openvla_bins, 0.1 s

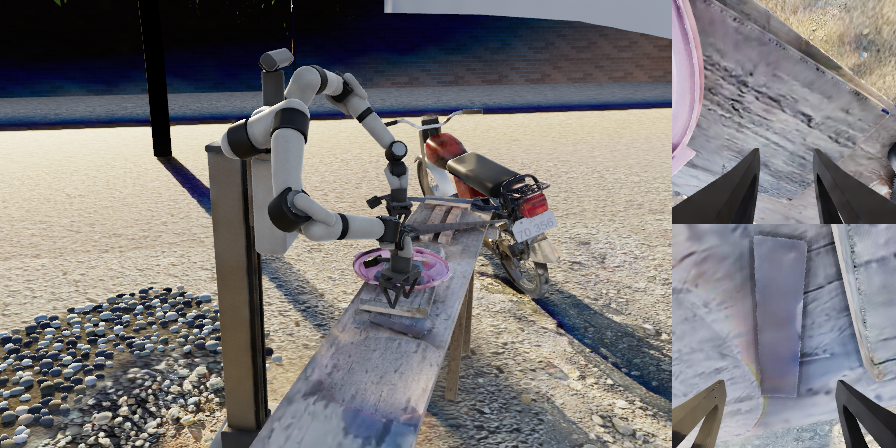R 173 205 1648, 1 94 34, 59 -28 76, 70. L 211 4 2070, 1 94 33, -26 -32 91, 33. Base. Camera 845, 0 -94 -34

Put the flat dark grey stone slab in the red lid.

124 136 130 128 128 131 204 128 128 128 128 128 128 97 128 128 128
